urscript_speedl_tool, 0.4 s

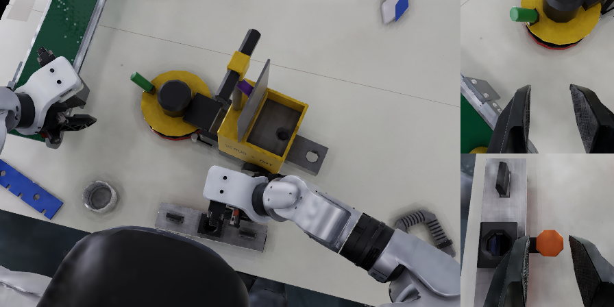R -21 697 124, -64 75 15, 22 0 97, 30. L -226 633 255, 48 82 32, 56 -1 -83, 32. Camera 761, 0 96 28, 100 0 0

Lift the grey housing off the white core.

speedl(in_tool([0.000, 0.000, -0.001, -0.01, 0.01, 0.01]), a=5) # right
rq_move(233) # right
speedl(in_tool([0.000, 0.000, 0.000, 0.00, 0.00, 0.00]), a=5) # left
rq_move(161) # left
